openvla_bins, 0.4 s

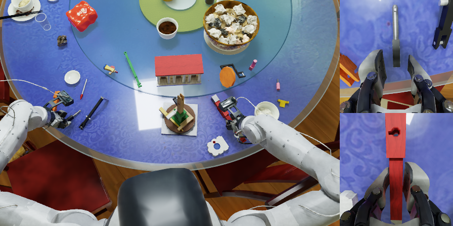R 265 35 1189, -24 -10 96, 86 -47 17, 19. L -457 34 1190, 25 10 96, 74 62 -26, 34. Camera 1139, -1 -36 -93

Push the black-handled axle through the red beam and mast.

128 128 128 128 128 128 0 129 129 134 128 127 128 0
